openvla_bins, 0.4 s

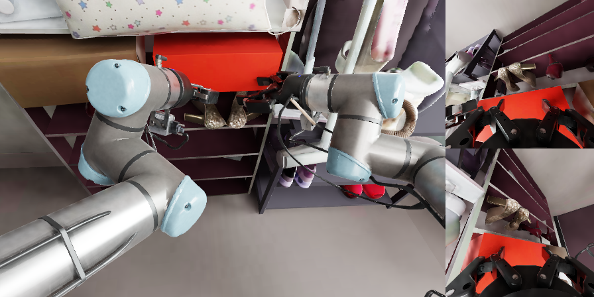R 63 -146 639, -73 -18 65, -61 61 -51, 87. L -70 -146 631, 24 -22 95, -94 -29 17, 87. Camera 1121, 5 -60 -80

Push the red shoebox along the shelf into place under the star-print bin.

128 129 128 128 128 128 255 128 128 128 128 128 128 255
